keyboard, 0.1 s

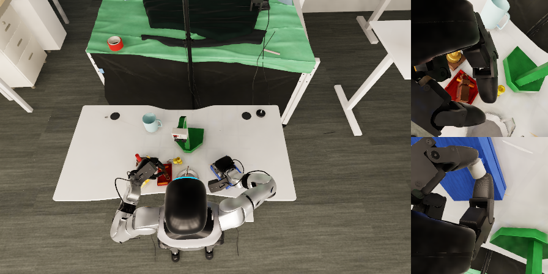R 73 1105 432, 1 100 1, -67 0 74, 17, tips 4 71 129, 2 96 125, -44 44 62. L -196 997 406, 75 66 4, 6 -1 -100, 12, tips 18 -72 127, 17 -87 130, -33 -36 59. Camera 1157, 0 86 50, 100 0 0

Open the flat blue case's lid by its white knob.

R> d2 s3 q4 x17 L> d2 r9 w1 l4 z7
